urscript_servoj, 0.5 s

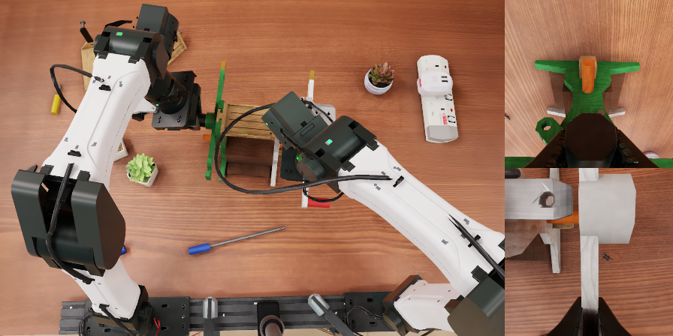R joints 40 88 71 -60 10 44, 262 -78 146, 27 -1 -96, -11 -99 -2, 8. L joints -12 109 96 -74 18 -94, 353 125 152, -1 -31 -95, 99 -13 3, 24. Camera 27 19 880, 30 0 -95, -3 -100 -1
servoj([0.6896, 1.5393, 1.2334, -1.0495, 0.1816, 0.7695]) # right
rq_move(233) # right
servoj([-0.2144, 1.8975, 1.6671, -1.2833, 0.3122, -1.6410]) # left
rq_move(188) # left

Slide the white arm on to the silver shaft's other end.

servoj([0.6904, 1.5556, 1.2526, -1.0617, 0.2047, 0.7763]) # right
rq_move(255) # right
rq_move(255) # left
